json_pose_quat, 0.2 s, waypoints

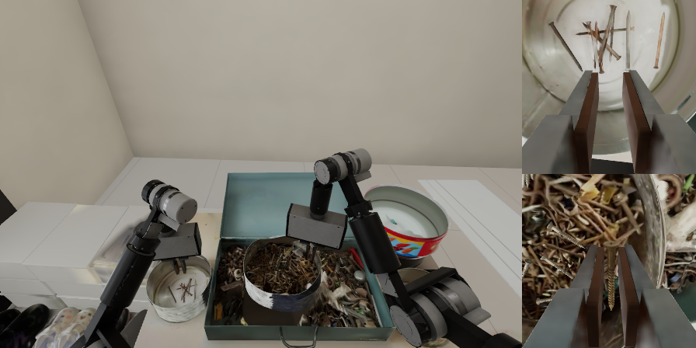R 563 -136 177, 0 0 -100, -31 -95 0, 7. L 552 236 128, 0 0 -100, 14 -99 0, 13. Base. Camera 130 -2 777, 81 1 -59, 0 -100 0
{"right": {"position": [0.563, -0.136, 0.177], "rotation": [0.000, 0.987, -0.159, -0.002], "gripper": 0.007}, "left": {"position": [0.552, 0.236, 0.128], "rotation": [0.001, 0.997, 0.072, -0.001], "gripper": 0.013}, "base": [0.000, 0.000, 0.000]}

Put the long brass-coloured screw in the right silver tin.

{"right": {"position": [0.559, -0.158, 0.207], "rotation": [0.001, 0.990, -0.140, -0.004], "gripper": 0.000}, "left": {"gripper": 0.012}}
